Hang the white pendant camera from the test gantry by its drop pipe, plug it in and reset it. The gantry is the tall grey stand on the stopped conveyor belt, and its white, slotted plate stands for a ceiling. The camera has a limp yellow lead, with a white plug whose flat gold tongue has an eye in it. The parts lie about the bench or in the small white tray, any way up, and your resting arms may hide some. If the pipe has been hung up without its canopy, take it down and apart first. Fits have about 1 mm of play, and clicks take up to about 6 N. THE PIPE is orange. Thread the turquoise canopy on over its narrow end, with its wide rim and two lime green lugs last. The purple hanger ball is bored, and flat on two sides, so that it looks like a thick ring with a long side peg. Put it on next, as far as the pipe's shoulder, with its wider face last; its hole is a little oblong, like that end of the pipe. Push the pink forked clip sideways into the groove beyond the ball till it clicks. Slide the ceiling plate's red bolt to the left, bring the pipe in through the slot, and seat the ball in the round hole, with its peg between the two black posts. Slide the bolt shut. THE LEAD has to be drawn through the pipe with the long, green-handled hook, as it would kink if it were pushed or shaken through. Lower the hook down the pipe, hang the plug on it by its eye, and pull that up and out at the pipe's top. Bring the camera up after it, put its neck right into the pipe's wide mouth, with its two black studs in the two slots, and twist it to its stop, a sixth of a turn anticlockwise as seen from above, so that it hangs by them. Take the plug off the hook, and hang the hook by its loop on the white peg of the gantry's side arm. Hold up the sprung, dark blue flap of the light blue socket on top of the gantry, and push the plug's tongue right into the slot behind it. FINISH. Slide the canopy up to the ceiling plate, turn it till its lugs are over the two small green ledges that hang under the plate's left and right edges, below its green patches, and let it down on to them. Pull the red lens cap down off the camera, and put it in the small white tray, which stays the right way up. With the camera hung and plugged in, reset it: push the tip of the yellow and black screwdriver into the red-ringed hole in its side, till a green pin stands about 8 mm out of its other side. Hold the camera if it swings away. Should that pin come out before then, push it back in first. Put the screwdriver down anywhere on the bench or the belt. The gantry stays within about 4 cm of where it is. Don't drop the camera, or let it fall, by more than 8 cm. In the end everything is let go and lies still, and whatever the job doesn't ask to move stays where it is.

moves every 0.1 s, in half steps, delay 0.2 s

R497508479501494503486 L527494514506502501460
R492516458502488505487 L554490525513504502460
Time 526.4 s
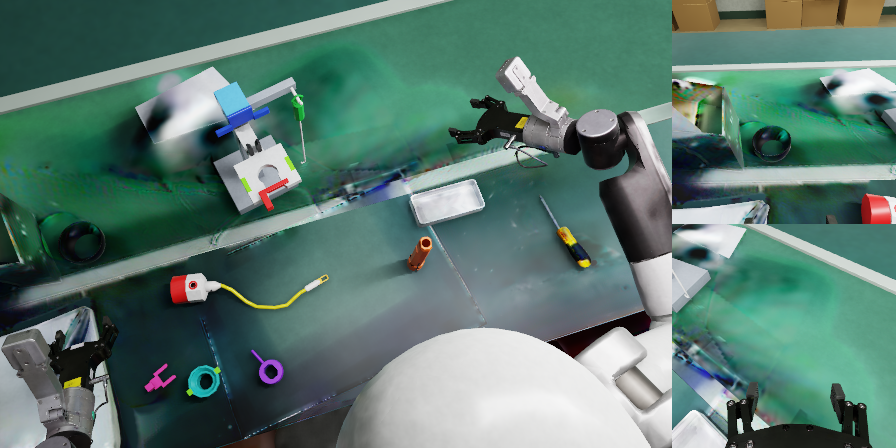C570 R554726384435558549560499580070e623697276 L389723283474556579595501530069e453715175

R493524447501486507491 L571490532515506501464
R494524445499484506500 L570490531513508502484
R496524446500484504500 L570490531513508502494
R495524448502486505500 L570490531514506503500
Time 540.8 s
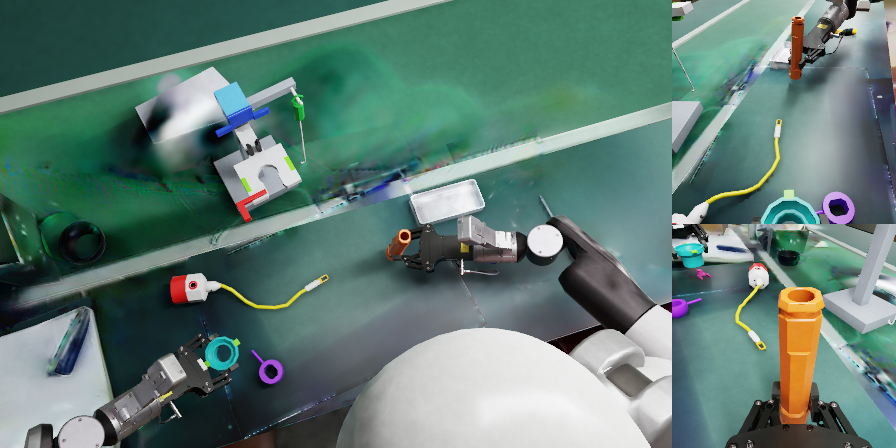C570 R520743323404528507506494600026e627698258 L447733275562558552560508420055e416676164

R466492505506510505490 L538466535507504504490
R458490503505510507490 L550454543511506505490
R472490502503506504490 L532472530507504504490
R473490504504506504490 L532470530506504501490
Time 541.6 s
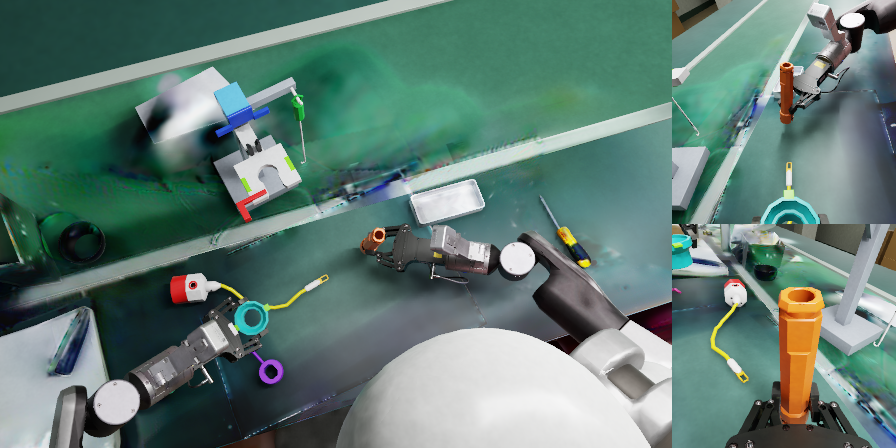C570 R507741325405521521519487597026e621704254 L461721288562556554555517419055e416684173

R466490505506510505490 L538464535507504504490
R457488505505510507490 L550454543509506505490
R473490504504506504490 L533470528505504503490
R473490504504506504490 L534468526506504501490e508522538
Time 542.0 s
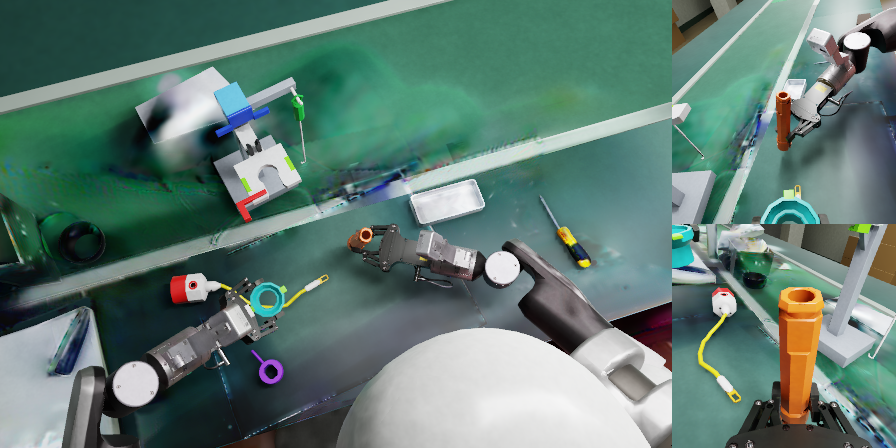C570 R501740326405517527525484596026e616708252 L468715295562555555553522418055e416689180

R466490505506510505490 L540464536507504504490e511526550
R457488505505512507490 L550454543510506503490
R474492503502506505490 L534470526506504501490
R474492503503506504490 L532470525505504503490
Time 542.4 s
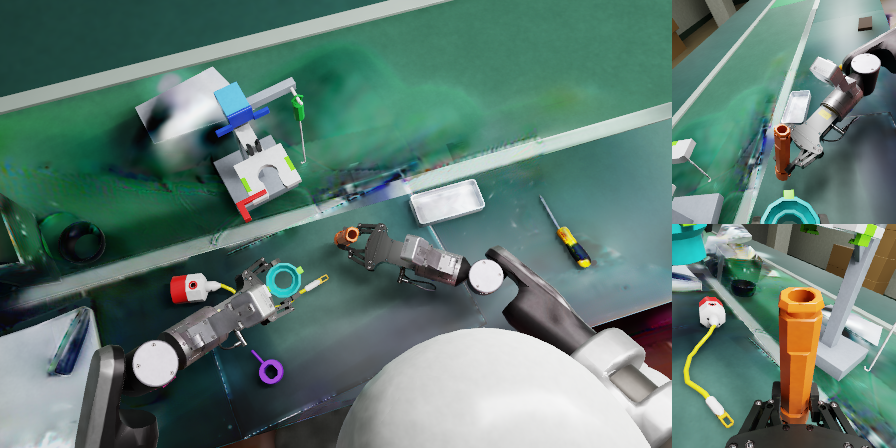C570 R495738328407514534531481593026e612711250 L475709302562555556551527418055e418693189

R470492505504508504490 L536468531507504504490
R467490503505508507490 L539464533508504502490
R473492504504506504490 L529472528505502503490
R483494503 L518482518
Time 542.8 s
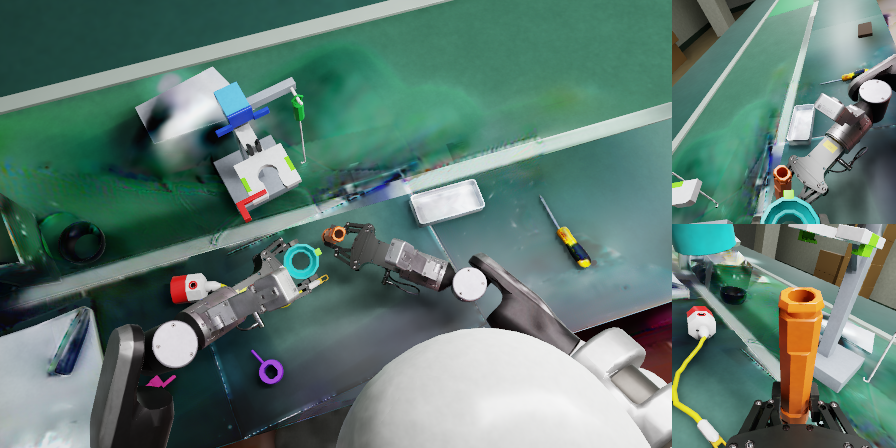C570 R489737328409510539537480591026e607714249 L482702307563553557548531418055e419694199

R485494504503504504490 L513494518504502502490
R482496504504506504490 L512502522
R479494501503506504490 L512502520
R483494503 L510502516504500502490
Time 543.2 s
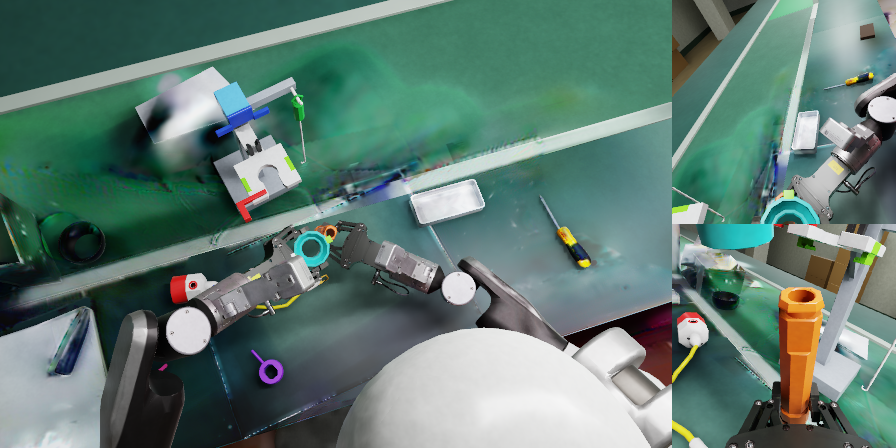C570 R486736329410507543540478589026e603716248 L486700311563553557546534418055e420695204

R486494502503504504490 L506502514
R487494503 L507502513
R487496500501502503490 L507500513502502501490
R487496503502504501490 L509500513
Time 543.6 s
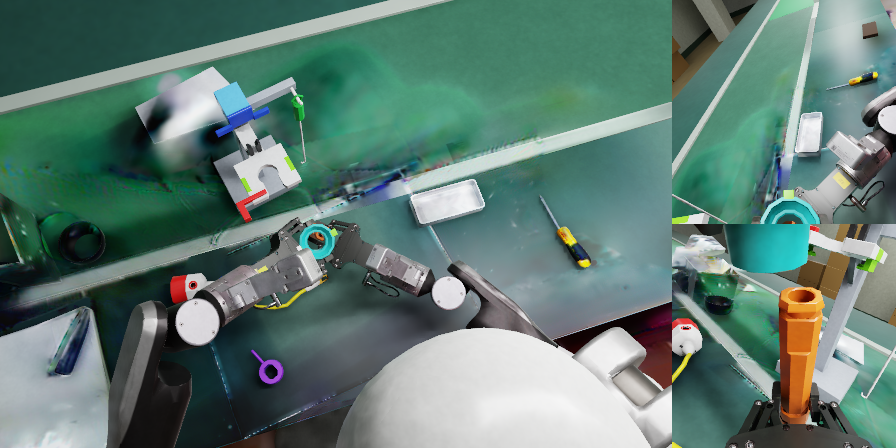C570 R483736330411505546543477587026e600717247 L488701314563552558546535418055e421695207

R490498502 L506500510
R496498500 L504500504
hold
hold
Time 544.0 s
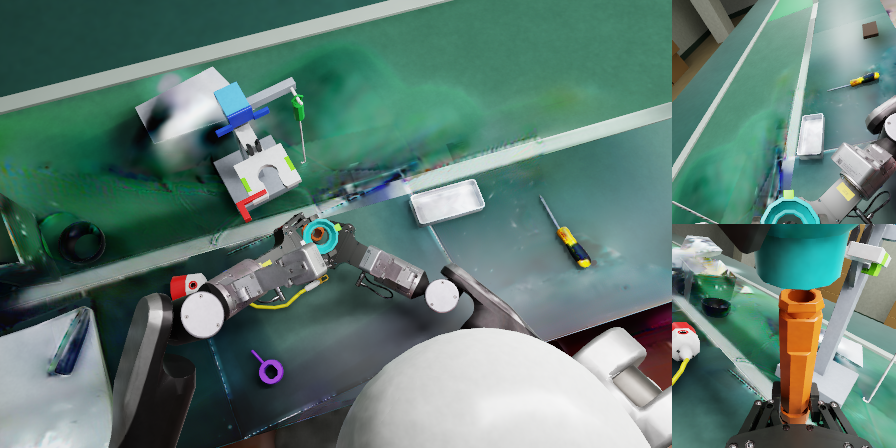C570 R481735330412504547545477586026e598718247 L489701316563552557545536418055e421696210

hold
L495512509
L492526516
L492536516
L495538513
L496538512
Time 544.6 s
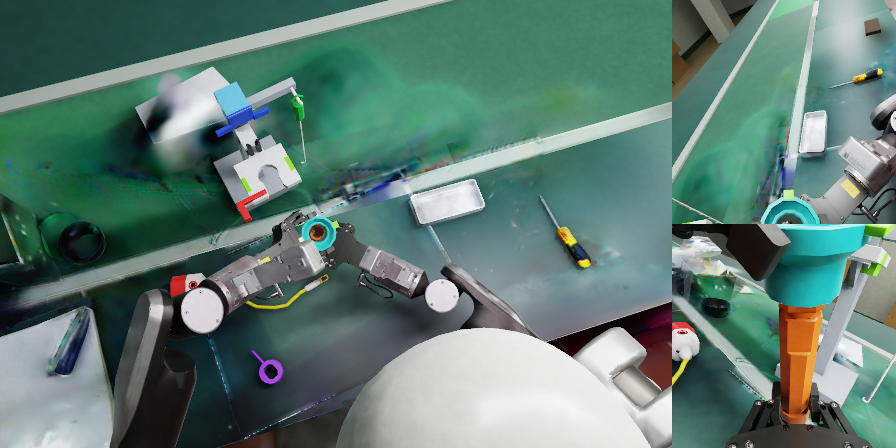C570 R481735330412504547545477586026e598718247 L488704318563552558545536418055e422696210

L495538513
L495538513
L495538511
L497522505
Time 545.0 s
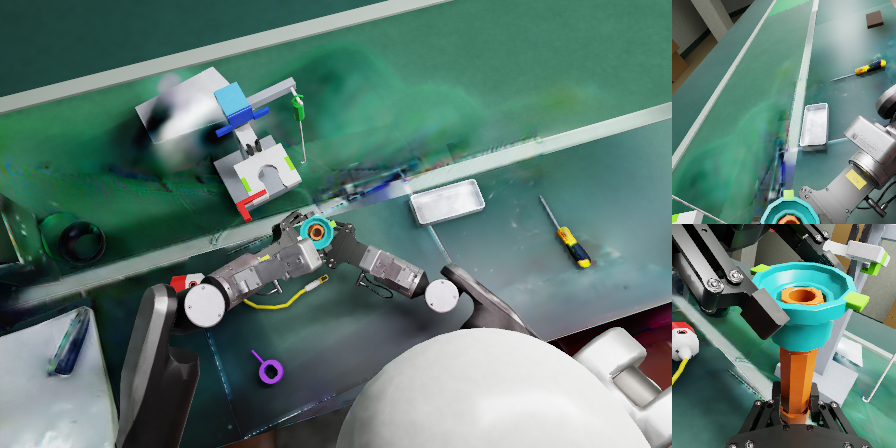C570 R481735330412504548545477586026e598718247 L487711321563552558545536418055e423698210

L496520507
L495522509
L496524507
L498514504
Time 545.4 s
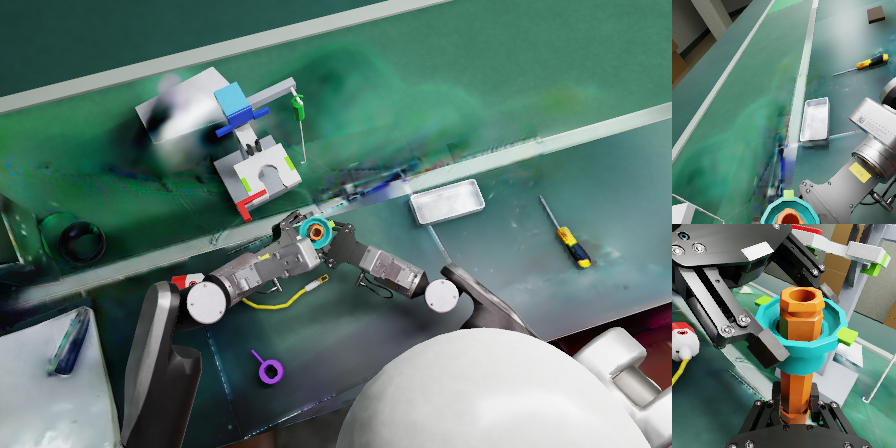C570 R481735330412504547545477586026e598718247 L486716323563552557545536418055e424699210

L498512504
L497514505
L497516505
L497514505
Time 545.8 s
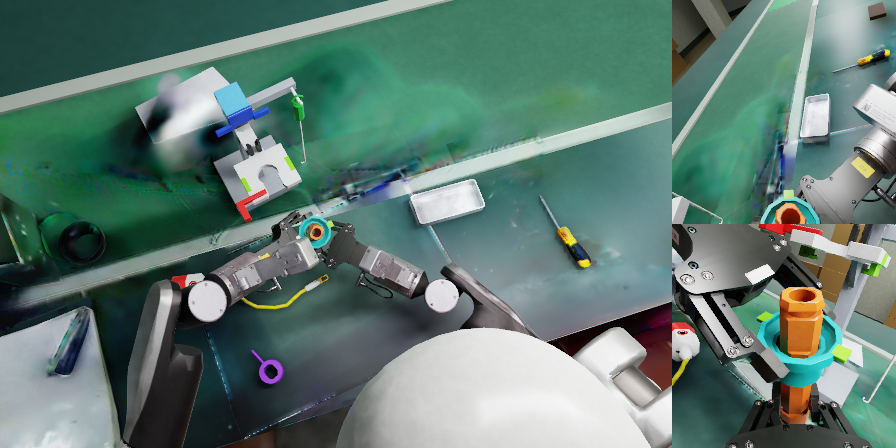C570 R481735330412504547545477586026e598718247 L486719324563552557545536418055e425699210

L497514505
L498512504
L499508502
hold
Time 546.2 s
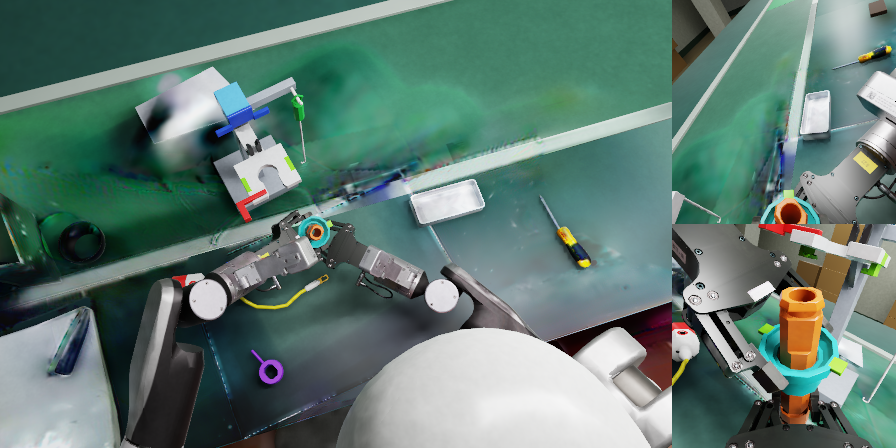C570 R481735330412504547545477586026e598718247 L485721325563552557545536418055e425700211

hold
hold
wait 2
L500500500500500500515
L500500500502500501515
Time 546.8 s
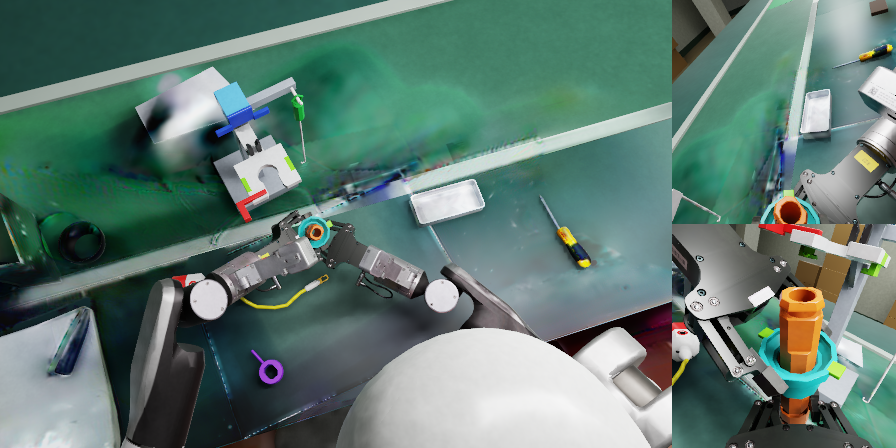C570 R481735330412504547545477586026e598718247 L485722325563552558545536418055e426700211

L500500500500500500513
hold
hold
hold
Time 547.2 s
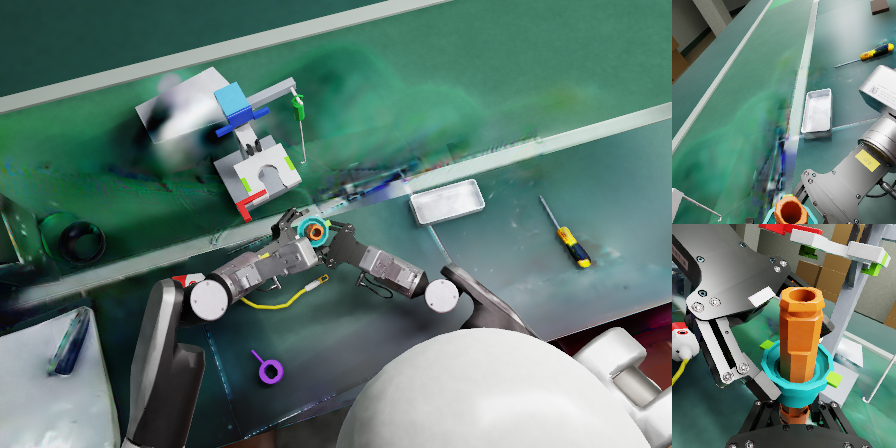C570 R481735330412504547545477586026e598718247 L485722325563552558545536418069e425700210

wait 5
L475472470500498500500
L453446438501496498500
L450472430502486496500
L466512434500480491500
L480532434496480489500
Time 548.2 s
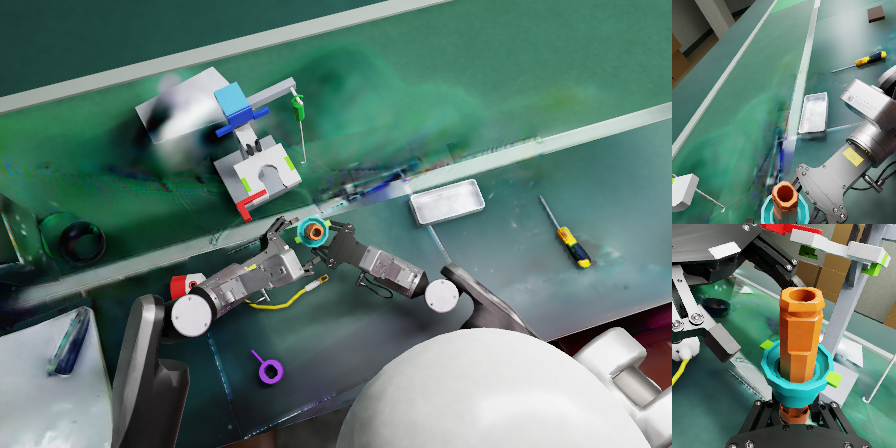C570 R481735330412504547545477586026e598718247 L480716318562551560548536420069e422698202

L481536436496478489500
L482540437499474488500
L488542440499476488500
L489542438497478487500
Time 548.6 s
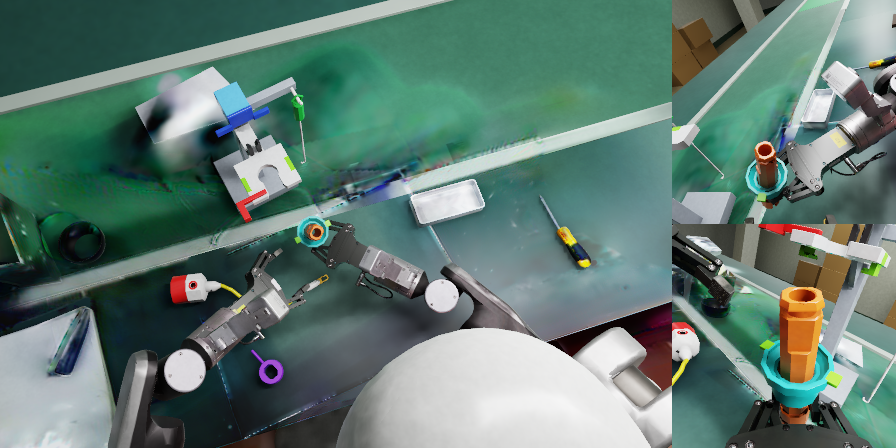C570 R481735330412504547545477586026e598718247 L475721306555547569563531429069e423697183

L487542437497476487500
L488542440497478487500
L490542439497478487500
L487542437497476487500e529470429
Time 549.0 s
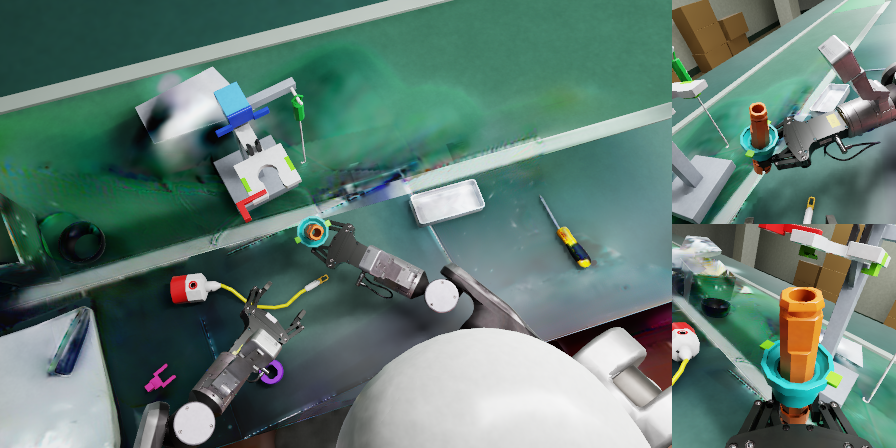C570 R481735330412504547545477586026e598718247 L472728294547542578577525441069e427693165

L489542436497478487500e527470437
L489542438497478487500
L487542437497476487500
L488542440496478489500
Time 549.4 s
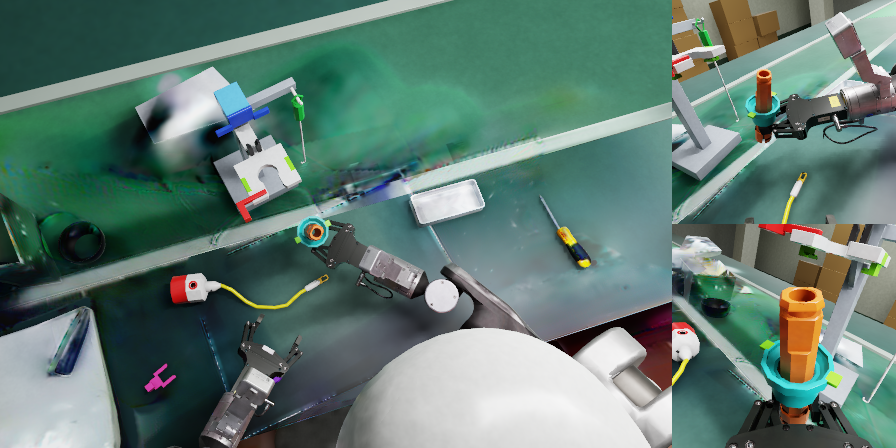C570 R481735330412504547545477586026e598718247 L469736283537538585587518454069e432688153

L489544438495478488500
L486542439497476487500
L486540444497478487500
L492528462496486494500
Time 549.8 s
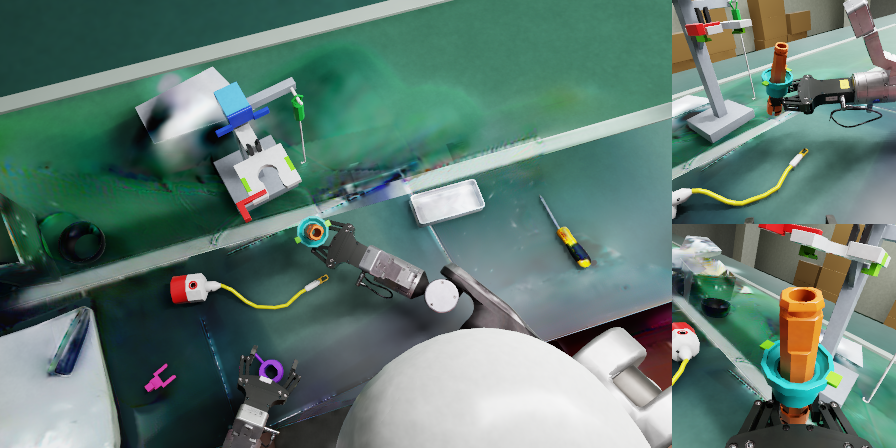C570 R481735330412504547545477586026e598718247 L466743272525536590595509469069e436682145

L492520471498488495500
L491518473500488496500
L492522471498490495500
L494516477500492496500
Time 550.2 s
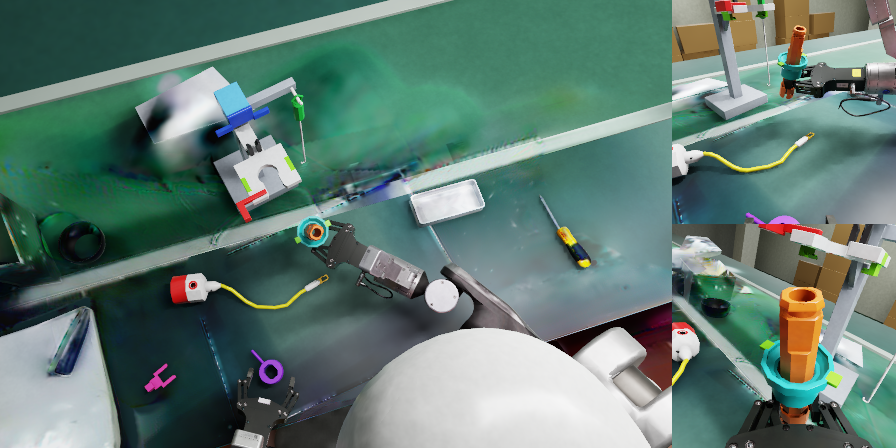C570 R481735330412504547545477586026e598718247 L465748264518536592598504480069e439679141

L493512483499492497500
L494510486499494497500
L495508488499494497500
L495508488499494497500e516500490
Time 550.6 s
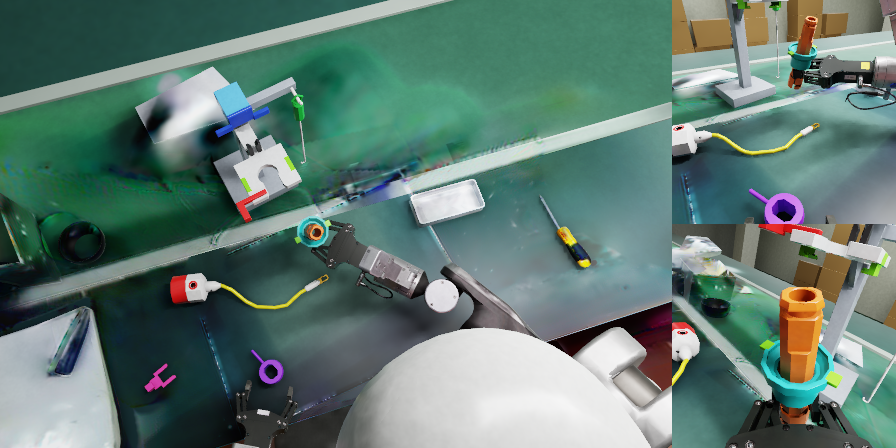C570 R481735330412504547545477586026e598718247 L464751260514536592599501485069e441678139

L495508488501494498500
L496508487
L497506492
L497502496
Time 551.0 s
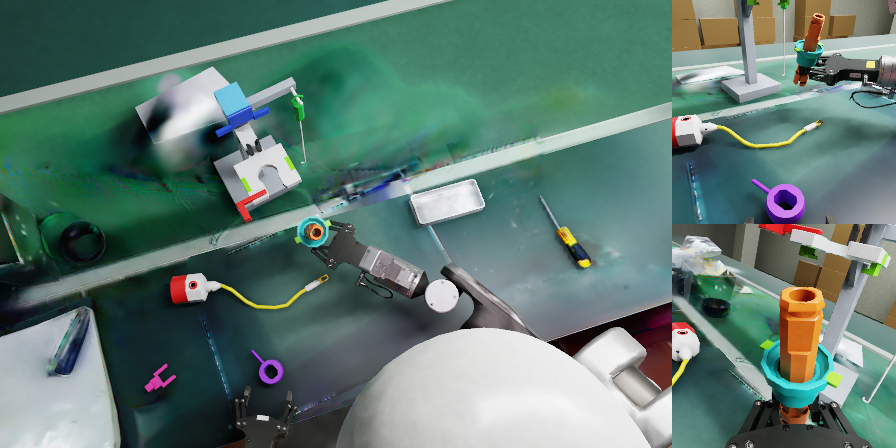C570 R481735330412504547545477586026e598718247 L463753258511536593599499489069e444678137

hold
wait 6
L500508518500498500500
L501514534
L503512538
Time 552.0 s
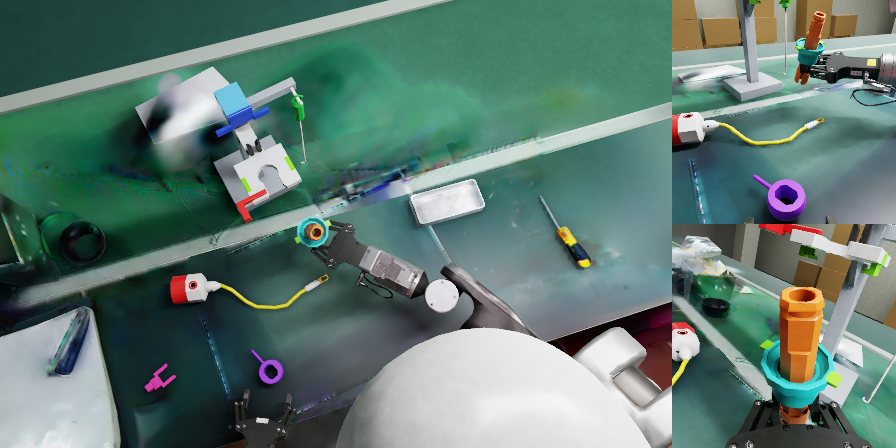C570 R481735330412504547545477586026e598718247 L462753257510536593599499489069e444679137

L502506523
L504504518
L507506517
L506506519
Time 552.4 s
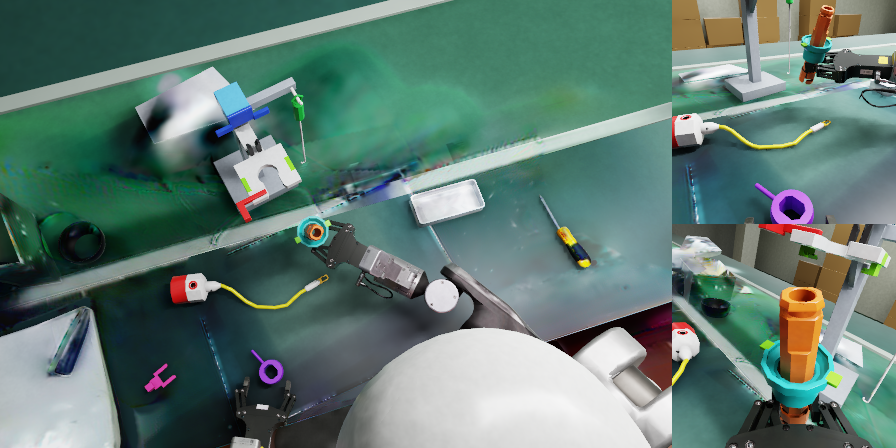C570 R481735330412504547545477586026e598718247 L462755263509536593600499490069e446684139

L505506516
L504506513
L504506513
L504506513
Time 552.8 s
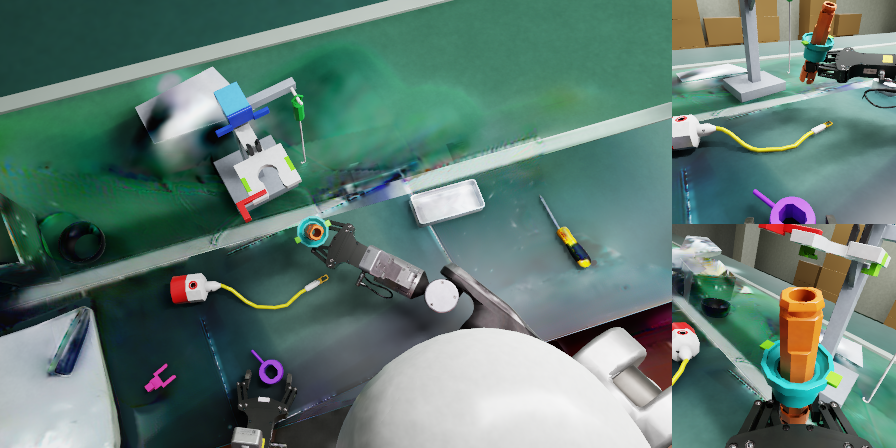C570 R481735330412504547545477586026e598718247 L462757266509536593600499490069e447687141

L505504512
L505502507
L505500503
L504500500
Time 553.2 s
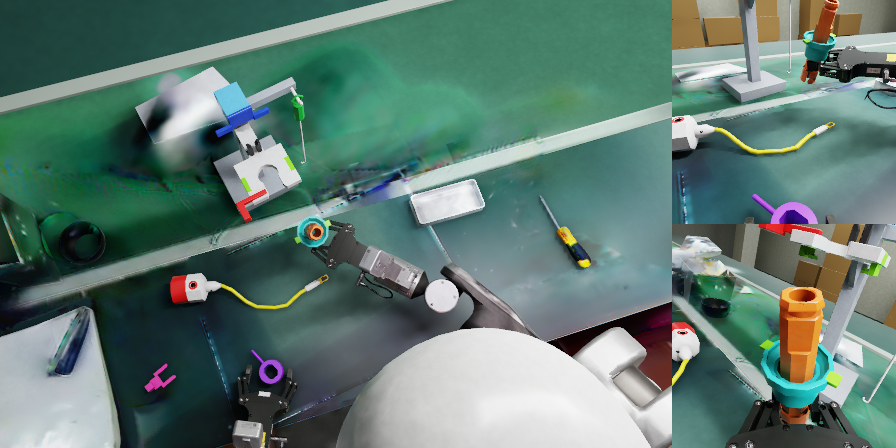C570 R481735330412504547545477586026e598718247 L463758268509536593600499490069e448690142

L504500500
L504500500
L504500500
L504500500
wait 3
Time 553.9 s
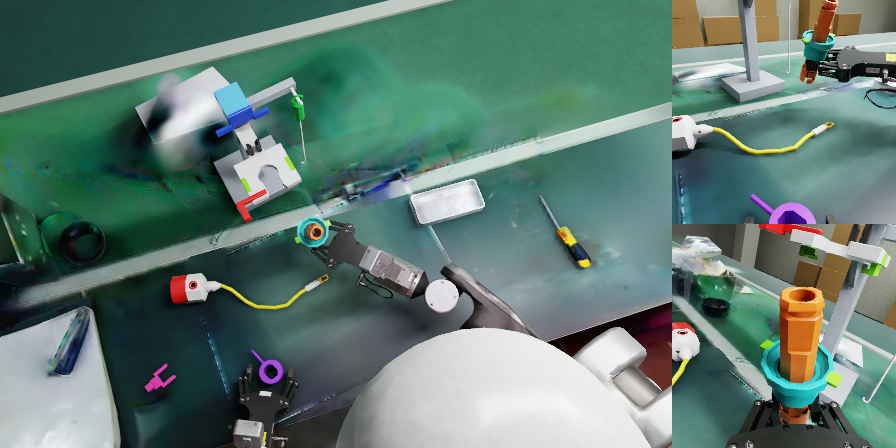C570 R481735330412504547545477586026e598718247 L463758268510536593599499490069e448690142

L502500501498500499460
L502500501498500499460
L499498502500500500460
L497500501500500500460
L500500500500500500460
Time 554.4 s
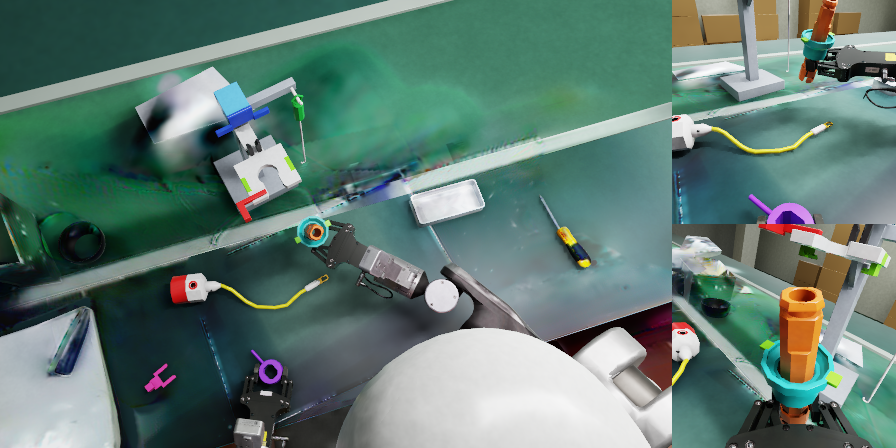C570 R481735330412504547545477586026e598718247 L463758268510536593599499490045e448690142

L500500500500500500460
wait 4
R499498502502498501490 L501470503
R497498501502494501490 L504440506501504503490
R498498504502494501490 L504426511503506504490
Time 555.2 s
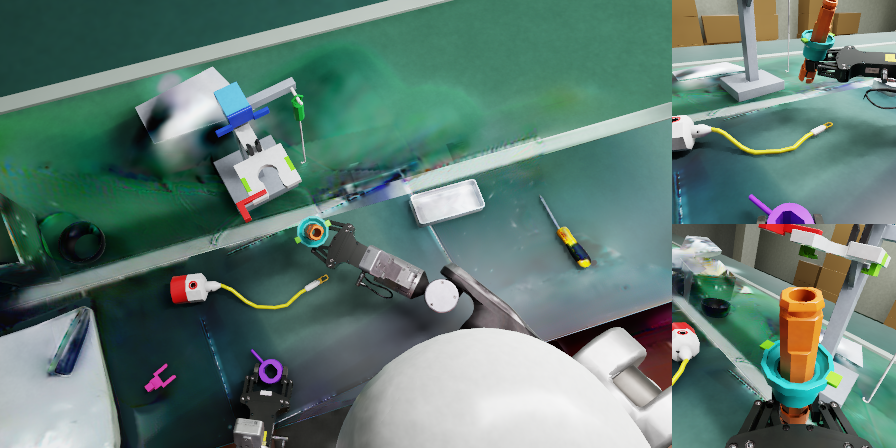C570 R480735330412504547545477586026e598718247 L463757268510536593599499490045e448689142

R499496506504494500490 L510438525504512506490
R499498506503494499490 L519444539507520508490
R499498506503494499490 L517448542507520508490
R498496504503494499490 L518450545508522511490
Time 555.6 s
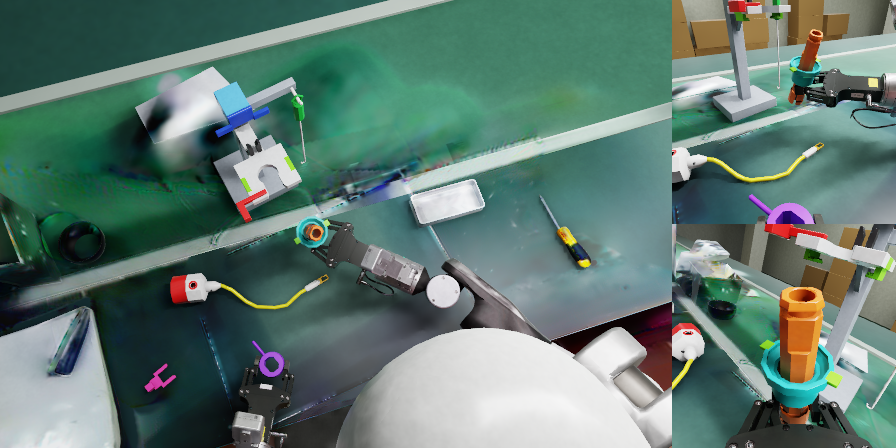C570 R480735330410503543541476588026e598718249 L466745272515535592599501483045e443685142

R498496504503492499490 L522448549508524511490
R499496506503494499490 L520454546508520511490
R500498509504494500490 L520452546508520511490
R499498506504494502490 L523450547508524511490
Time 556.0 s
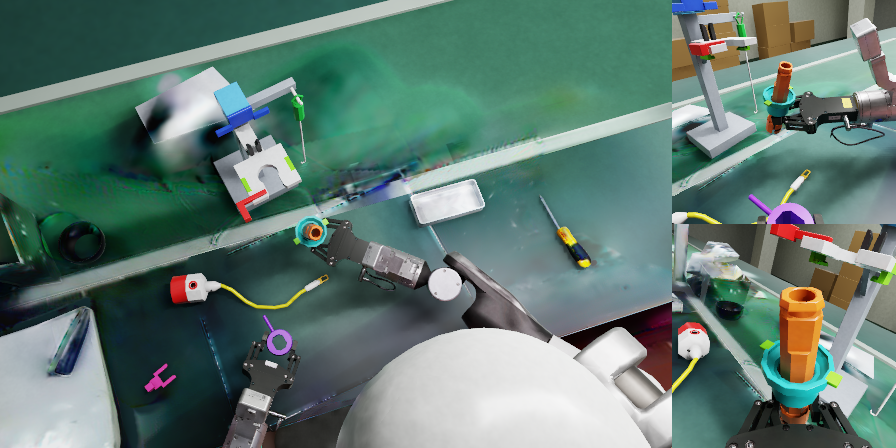C570 R479734330408503539537474589026e599718252 L470736280528533590594509468045e438688148

R499498506502494501490 L520452546509520509490
R498496504503494499490 L519452547509520509490
R499496506503494499490 L522450549508524511490
R500496504503494499490 L515454546506520510490
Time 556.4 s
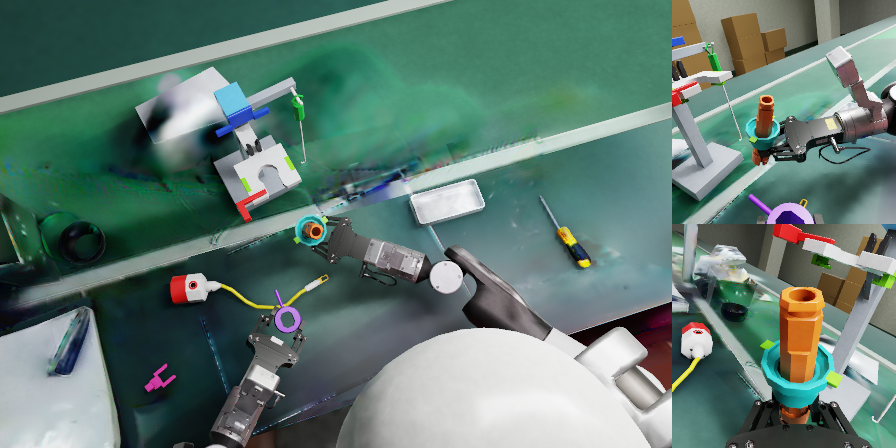C570 R479734331406502535533473591026e599718255 L474727289539531586587517454045e434693155

R499496506504494500490 L517454547507520508490
R499496506504494500490 L522450549509524509490
R499498506502494501490 L518454545509520509490
R499496506502494501490 L517452547508520511490
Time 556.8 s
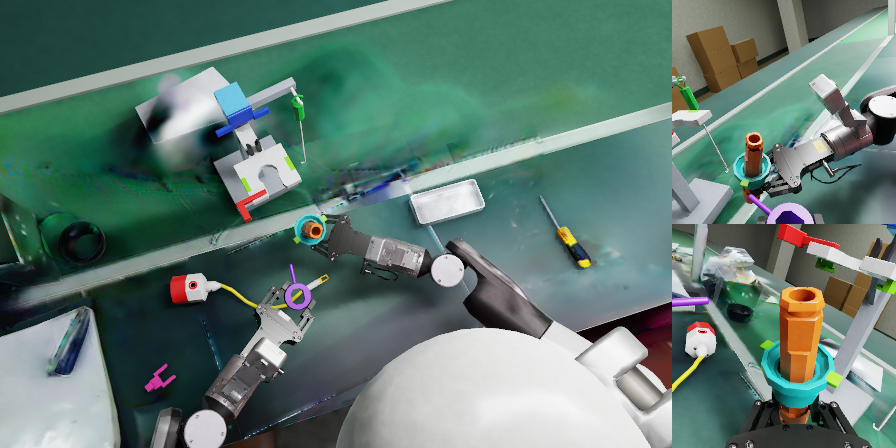C570 R479734331405502531529471591026e599718257 L479719297551531580577524441045e430698167

R499496506503494499490 L522452549508522511490
R499496506503494499490 L517452547509520509490
R499496506503494499490 L517456542507518508490
R500498504 L515460541506518510490
